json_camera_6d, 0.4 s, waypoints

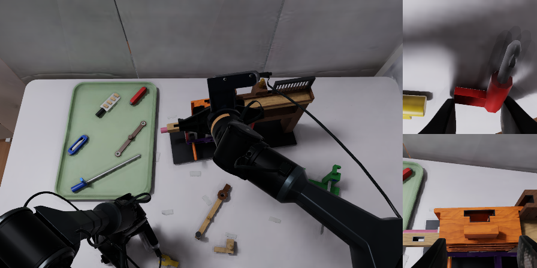R 30 -55 681, -11 -35 93, 99 -15 6, 51. L -243 293 799, -44 59 68, 52 78 -35, 33. Camera 864, 0 -41 -91
{"right": {"position": [0.030, -0.055, 0.681], "rotation": [-0.117, -0.927, -0.357, 0.987, -0.148, 0.063], "gripper": 0.051}, "left": {"position": [-0.243, 0.293, 0.799], "rotation": [0.735, -0.196, 0.649, 0.517, 0.782, -0.349], "gripper": 0.033}}

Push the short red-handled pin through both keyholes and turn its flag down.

{"right": {"position": [0.030, -0.055, 0.681], "rotation": [-0.108, -0.926, -0.361, 0.988, -0.142, 0.067], "gripper": 0.050}, "left": {"position": [-0.232, 0.282, 0.772], "rotation": [0.673, -0.313, 0.670, 0.638, 0.703, -0.313], "gripper": 0.000}}
